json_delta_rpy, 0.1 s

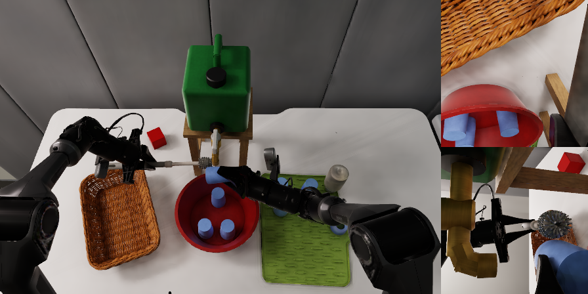R 360 -1 192, 44 88 -19, -1 -21 -98, 35. L 405 202 150, 15 -44 -88, 99 -1 17, 14. Camera -6 -23 896, 54 4 -84, 5 -100 -2

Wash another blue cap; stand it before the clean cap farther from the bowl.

{"right": {"position": {"x": -1.2, "y": 1.2, "z": 0.7}, "rotation": {"roll": 0.0, "pitch": -0.1, "yaw": 0.3}, "grip": 0.00}, "left": {"position": {"x": -0.7, "y": -12.1, "z": 2.2}, "rotation": {"roll": -0.2, "pitch": 0.1, "yaw": 0.0}, "grip": 0.00}}
